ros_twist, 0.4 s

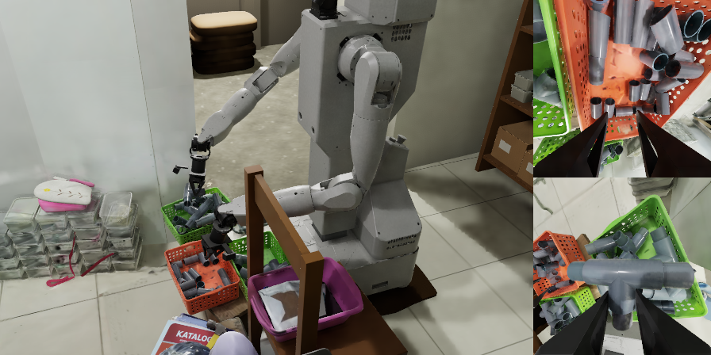R 532 -235 186, 23 24 -94, -25 -92 -29, 38. L 549 96 117, 29 -11 -95, 92 32 24, 42. Base. Camera 788 1457 1411, -27 -78 -56, -95 32 0

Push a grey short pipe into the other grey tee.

right_twist: {linear: {x: 0.003, y: -0.001, z: 0.000}, angular: {x: 0.00, y: -0.01, z: -0.01}}
right_gripper: {position: 0.000}
left_twist: {linear: {x: 0.065, y: -0.020, z: -0.030}, angular: {x: 0.04, y: 0.16, z: 0.16}}
left_gripper: {position: 0.043}
cmd_vel: {linear: {x: 0.000, y: 0.000}, angular: {z: 0.000}}
